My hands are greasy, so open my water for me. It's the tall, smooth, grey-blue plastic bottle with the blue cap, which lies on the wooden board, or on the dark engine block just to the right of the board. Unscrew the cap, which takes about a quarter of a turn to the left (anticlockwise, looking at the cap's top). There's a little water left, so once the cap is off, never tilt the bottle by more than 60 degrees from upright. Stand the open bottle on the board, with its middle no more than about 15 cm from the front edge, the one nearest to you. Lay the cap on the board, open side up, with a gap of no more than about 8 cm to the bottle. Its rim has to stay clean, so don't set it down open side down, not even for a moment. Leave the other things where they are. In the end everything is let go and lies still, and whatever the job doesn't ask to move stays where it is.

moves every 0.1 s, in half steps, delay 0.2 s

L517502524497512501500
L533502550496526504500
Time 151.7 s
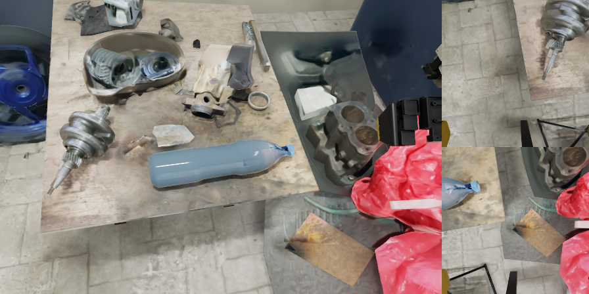C557 R584600326496589544600501507094 L408599312498590544600499507094

L535502558496528504500
L541500566496532507500
L544498563498534508500
L545494561501534507500
L549502558499534506500
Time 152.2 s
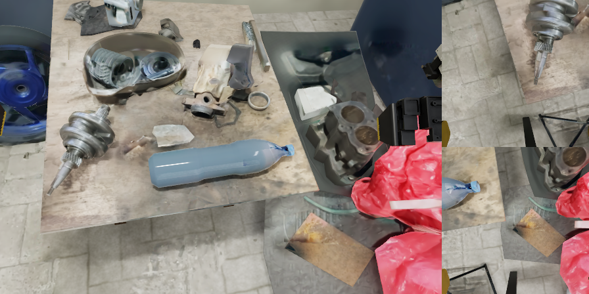C557 R584600326496589544600501507094 L414602321503592539600500493094

L554506557498534508500
L557506556499534506500
L561510553498534508500
L562514550498534508500
L567516550498534508500
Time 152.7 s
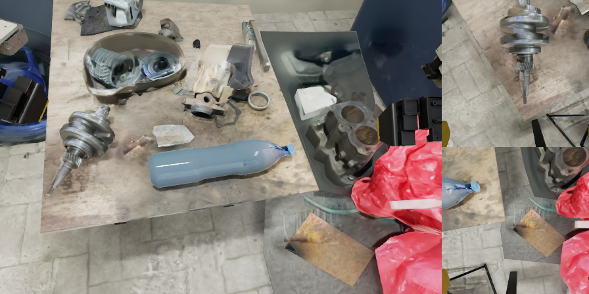C557 R584600326496589544600501507094 L426604333509593536595503470094

L570520544496534507500
L570524542496534507500
L571526541496534507500
L551518528499524506500
L551518524500524504500
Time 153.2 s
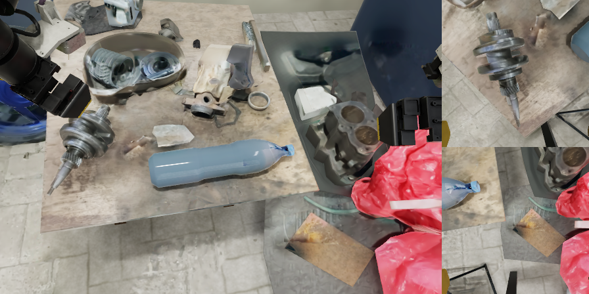C557 R584600326496589544600501507094 L440609342513595530586504450094

L558520523500526504500
L571526532500530504500
L559524525500524504500
L557530520499524506500
L560528519500524504500
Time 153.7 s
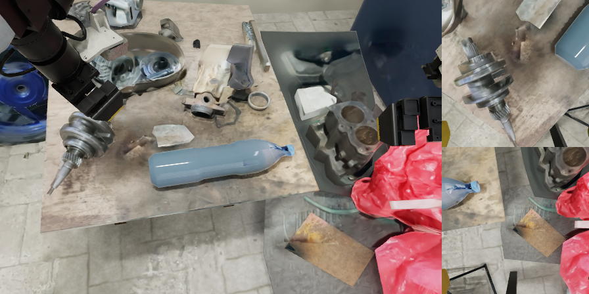C557 R584600326496589544600501507094 L452614346515596525576505436094

L573530524502528505500
L559526521500524504500
L560532515500524504500
L561532513500524504500
L572538512500526504500
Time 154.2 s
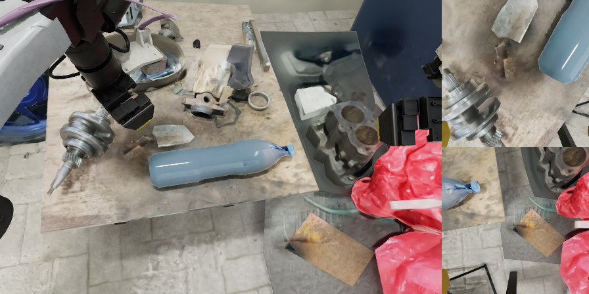C557 R584600326496589544600501507094 L465621349516597520565505424094

L561530513501522503500
L560536506500522504500
L563538505500524504500
L573542506501526503500
L559536507501522503500
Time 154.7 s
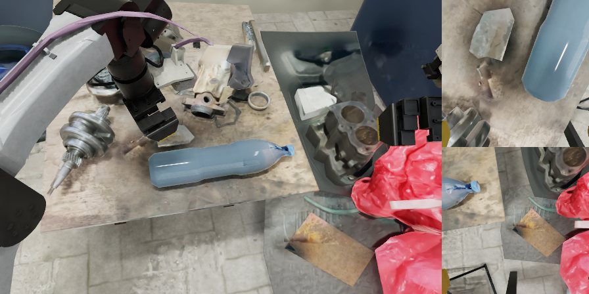C557 R584600326496589544600501507094 L476628349515598516553505416094

L558540500500522504500
L561540499501522503500
L566544498501524503500
L556540499501520503500
L551538497501518503500
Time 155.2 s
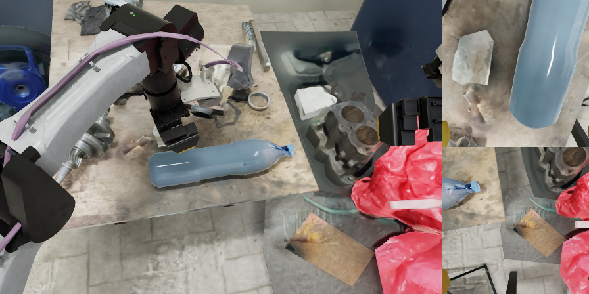C557 R584600326496589544600501507094 L488636348515598512541505409094

L539532498501514503500
L536526500502514501500
L533526501502512501500
L530524502502510501500
L526522502502510501500
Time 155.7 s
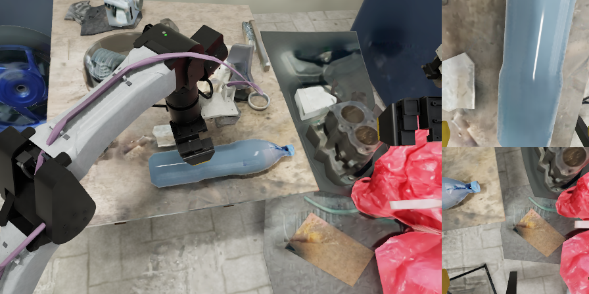C557 R584600326496589544600501507094 L496642345514599509532504405094

L523520503502508501500
L523518503502508501500
L523518503502508501500
L524518501502508501500
L517516502500506500500
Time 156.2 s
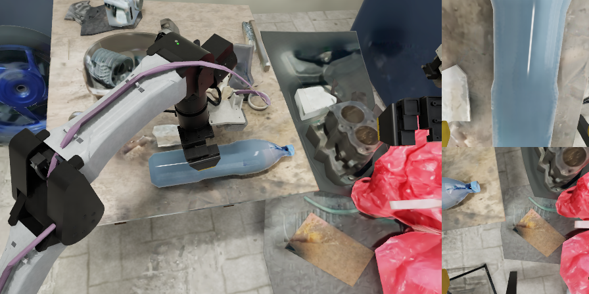C557 R584600326496589544600501507094 L499645345513599508527504404094

L512512504
L509508505
L509508505
L509506505
L509506505
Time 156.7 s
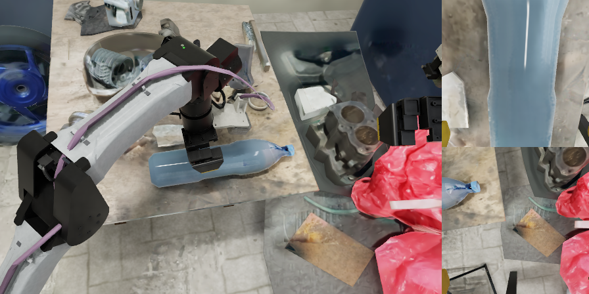C557 R584600326496589544600501507094 L501646344513599507526504403094

L507508504
L504506500
L503504499
hold
hold
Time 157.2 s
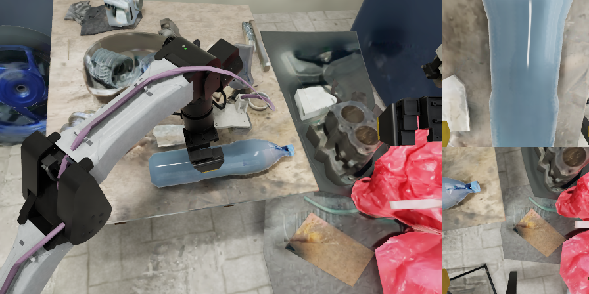C557 R584600326496589544600501507094 L502647345513599508525504403094

hold
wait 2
L516526499500502496500
L530548497500506491500
L536556496498506490500
L535542502502506487500
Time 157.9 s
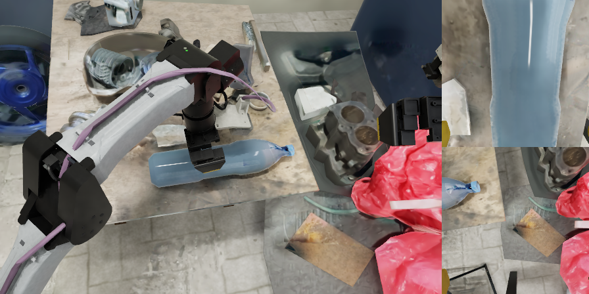C557 R584600326496589544600501507094 L503650345513599507524504403094

L529526513506502488500
L519532512505500491500
L514528507503500495500
L512524506
L512522504
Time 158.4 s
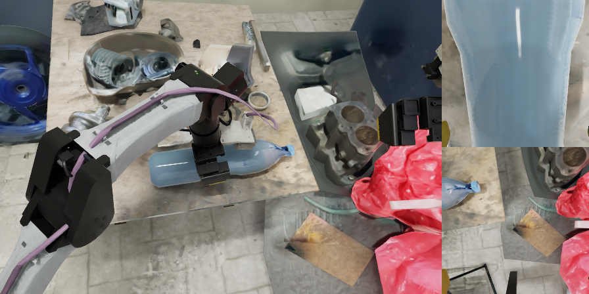C557 R584600326496590544600501507094 L507660345517598506522503402094

L507528499
L504532497
L502534496
L502532496
L501526494
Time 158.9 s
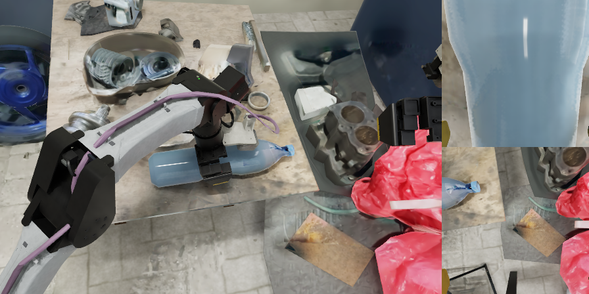C557 R584600326496590544600501507094 L509663346519598509521505402094

L501520494
L501516494
L498514495
L498514495
L496514494
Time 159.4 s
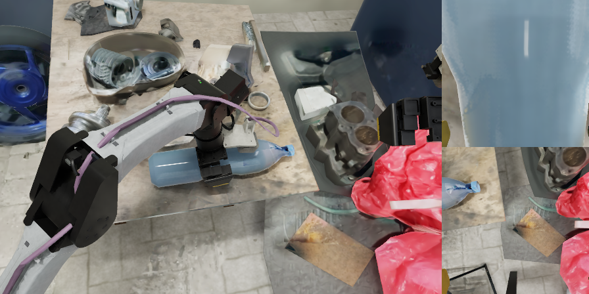C557 R584600326496590544600501507094 L509665346519598509521505402094

L496514494
L497510496
hold
hold
L499496502
